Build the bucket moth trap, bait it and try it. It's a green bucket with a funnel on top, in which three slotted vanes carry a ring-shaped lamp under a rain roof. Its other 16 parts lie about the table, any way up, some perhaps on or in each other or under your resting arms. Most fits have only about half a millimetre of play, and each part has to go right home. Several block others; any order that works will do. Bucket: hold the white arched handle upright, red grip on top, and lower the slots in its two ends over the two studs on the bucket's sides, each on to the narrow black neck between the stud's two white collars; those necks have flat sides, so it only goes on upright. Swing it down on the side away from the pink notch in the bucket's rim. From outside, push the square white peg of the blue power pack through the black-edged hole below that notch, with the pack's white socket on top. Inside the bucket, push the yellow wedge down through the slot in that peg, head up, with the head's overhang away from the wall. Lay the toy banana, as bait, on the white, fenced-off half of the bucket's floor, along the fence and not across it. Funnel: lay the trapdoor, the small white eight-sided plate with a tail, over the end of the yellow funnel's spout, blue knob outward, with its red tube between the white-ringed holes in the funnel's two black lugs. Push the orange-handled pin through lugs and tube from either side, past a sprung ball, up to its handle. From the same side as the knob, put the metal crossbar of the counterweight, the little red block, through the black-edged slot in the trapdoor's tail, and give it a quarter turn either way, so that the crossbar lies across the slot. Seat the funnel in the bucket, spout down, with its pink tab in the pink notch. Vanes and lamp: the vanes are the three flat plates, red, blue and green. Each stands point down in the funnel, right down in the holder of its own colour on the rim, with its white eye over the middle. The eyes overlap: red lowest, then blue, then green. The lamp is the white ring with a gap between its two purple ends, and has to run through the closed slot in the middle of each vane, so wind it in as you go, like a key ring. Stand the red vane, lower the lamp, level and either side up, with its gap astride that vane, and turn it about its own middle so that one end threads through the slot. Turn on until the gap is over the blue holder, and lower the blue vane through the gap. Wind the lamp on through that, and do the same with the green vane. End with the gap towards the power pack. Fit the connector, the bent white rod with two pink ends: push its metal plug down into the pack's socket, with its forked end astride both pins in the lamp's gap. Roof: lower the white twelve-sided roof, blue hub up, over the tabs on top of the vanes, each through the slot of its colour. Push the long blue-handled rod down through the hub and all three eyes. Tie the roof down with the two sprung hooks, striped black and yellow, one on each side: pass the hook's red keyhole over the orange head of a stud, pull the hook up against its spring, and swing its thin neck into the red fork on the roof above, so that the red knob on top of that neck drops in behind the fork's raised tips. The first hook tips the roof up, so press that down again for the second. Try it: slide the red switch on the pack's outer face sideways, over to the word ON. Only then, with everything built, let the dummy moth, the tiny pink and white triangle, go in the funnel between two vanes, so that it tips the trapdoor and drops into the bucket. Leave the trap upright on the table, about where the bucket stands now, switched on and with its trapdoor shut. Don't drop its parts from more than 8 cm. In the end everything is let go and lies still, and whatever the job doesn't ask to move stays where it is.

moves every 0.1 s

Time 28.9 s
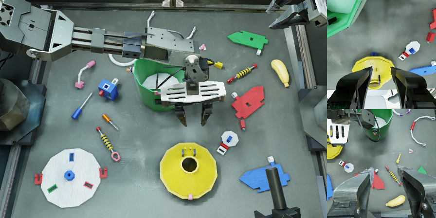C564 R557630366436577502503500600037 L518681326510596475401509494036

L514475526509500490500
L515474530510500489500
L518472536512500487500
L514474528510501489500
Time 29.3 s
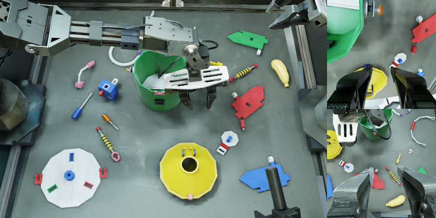C564 R557630366436577502503500600037 L522679337518597486402518494036

L513473528510501490500
L514472531511501489500
L516469538513500488500
L513473530510500490500
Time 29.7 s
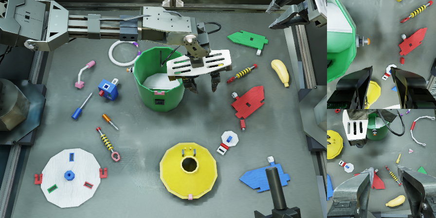C564 R557630366436577502503500600037 L525676347525597496403525495036

L512473529511500490500
L512472532513501490500
L513469538514501489500
L510472529511501491500
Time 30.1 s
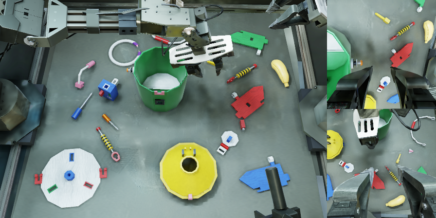C564 R557630366436577502503500600037 L529673359532594510406533498036

L510470530511501490500
L510469532513501490500
L510468538515501489500
L508472527511501492500
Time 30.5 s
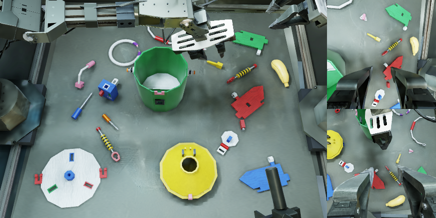C564 R557630366436577502503500600037 L532669369539590520408540501036

L506473528512502493500
L507472531514502492500
L508469537516502491500
L506468540517503491500
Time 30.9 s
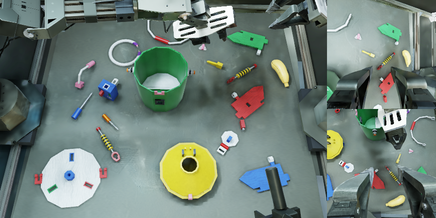C564 R557630366436577502503500600037 L535664382545583533411546507036

L505468541518503491500
L504470536517503492500
L503470536518504493500
L503470536518505493500
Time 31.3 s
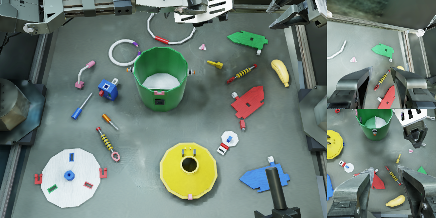C564 R557630366436577502503500600037 L537659396552572546415550518036

L503470530516505494500
L503468531518506494500
L503467533520508494500
L502470523516507495500
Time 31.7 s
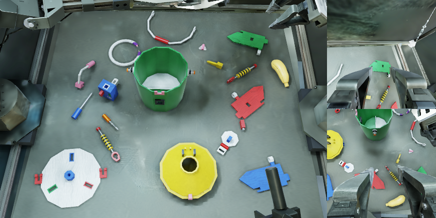C564 R557630366436577502503500600037 L538655406558561554419550530036

L501470523517508496500
L502467525520510496500
L502465526523512496500
L501466525523513498500
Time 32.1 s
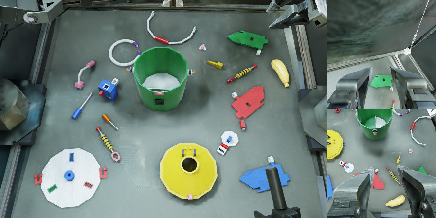C564 R557630366436577502503500600037 L539650418566546560425544549036

L500469520522514499500
L500470516522516500500
L500474510521517501500
L500477507520517502500
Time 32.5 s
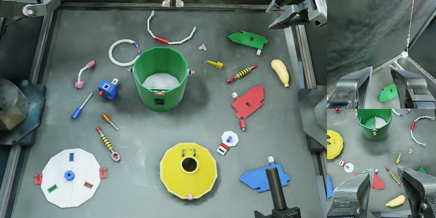C564 R557630366436577502503500600037 L540646425576533556435530570036

L498481502519518504500
L497486500518518505500
L495490497517519506500
L494494495516519507500
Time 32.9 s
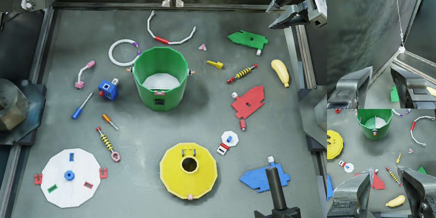C564 R557630366436577502503500600037 L539647427584529546450511586036

L491497493514519508500
L490501491513519509500
L486506489512519511500
L484510488511519512500
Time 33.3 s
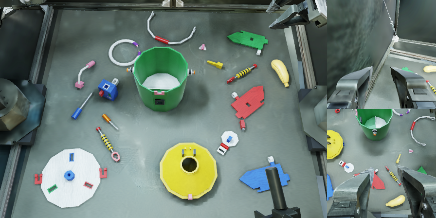C564 R557630366436577502503500600037 L536652427588534533467496594036

L480513488509519512500
L478515488508519513500
L474516488506518513500
L472517488505517513500
